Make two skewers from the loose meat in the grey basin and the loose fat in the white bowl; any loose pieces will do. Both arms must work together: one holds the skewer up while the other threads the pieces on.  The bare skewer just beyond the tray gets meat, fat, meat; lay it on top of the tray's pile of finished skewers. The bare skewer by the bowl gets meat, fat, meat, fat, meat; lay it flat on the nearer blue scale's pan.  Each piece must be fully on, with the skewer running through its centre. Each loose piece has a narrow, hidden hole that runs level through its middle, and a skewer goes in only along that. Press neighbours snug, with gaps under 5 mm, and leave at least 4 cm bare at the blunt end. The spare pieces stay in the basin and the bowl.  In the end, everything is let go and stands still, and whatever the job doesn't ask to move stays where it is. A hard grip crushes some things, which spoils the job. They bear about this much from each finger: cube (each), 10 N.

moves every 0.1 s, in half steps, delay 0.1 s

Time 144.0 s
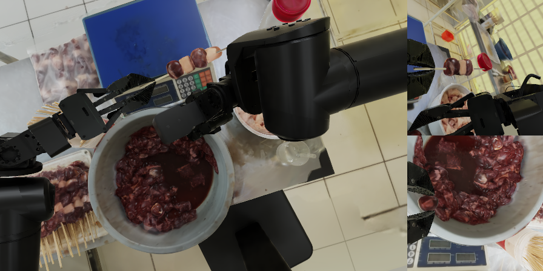C586 R489641265457589488454490588025e594566273 L474613284577535553538542418003e425594163

R611462576513506506500e628448477
R612462577513506506500
R612462577513506506500
R611462576513504506500
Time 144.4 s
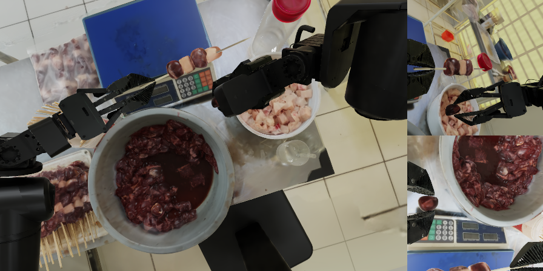C586 R510633279452588497457480588025e619557268 L474613284577535553538542418003e425594163

R597458581514504507500
R587456589517506507500
R565450594518506505500
R547448596519506503500
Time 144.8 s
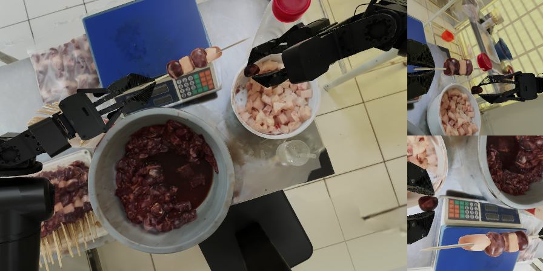C586 R528624296448585507459468585025e637553257 L474613284577535553538542418003e425594163

R520452575517504504500
R504458555512502503500
R493472529
R488482514
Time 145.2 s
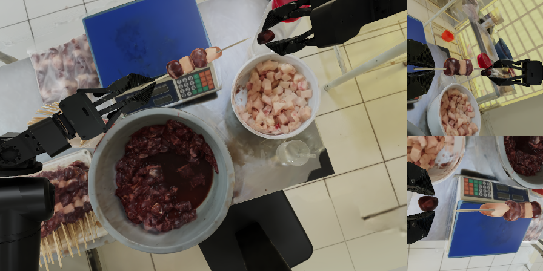C586 R532616309446583516462459583025e639552254 L474613284577535553538542418003e425594163

R491490503
R496494502
R497496501
R497496501
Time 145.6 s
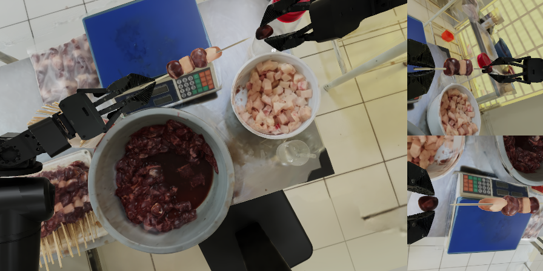C586 R531615310446583517462458582025e638552255 L474613284577535553538542418003e425594163

R497496501
R497496501
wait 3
R497500501
R496500499
R491502496
R487502494
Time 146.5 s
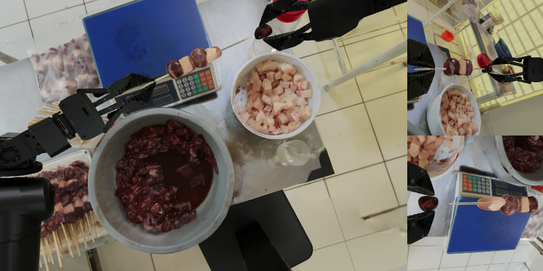C586 R531614310446583517462458582025e638552256 L474613284577535553538542418003e425594163

R482500491
R479500491499500502500
R478498490
R478500490
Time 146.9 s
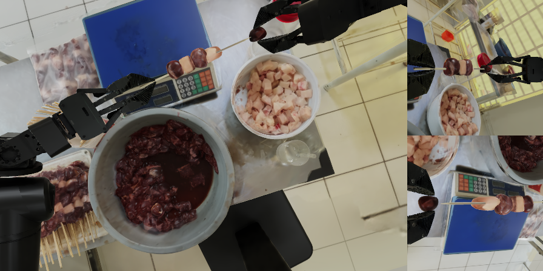C586 R527614309446582517462459583025e636552257 L474613284577535553538542418003e425594163

R473500487
R469498485
R462498482
R455498477
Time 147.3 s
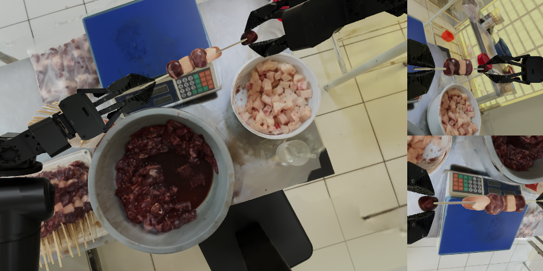C586 R522614307446582517463459583025e632552260 L474613284577535553538542418003e425594163

R450498474
R447498472
R453498473
R461498479
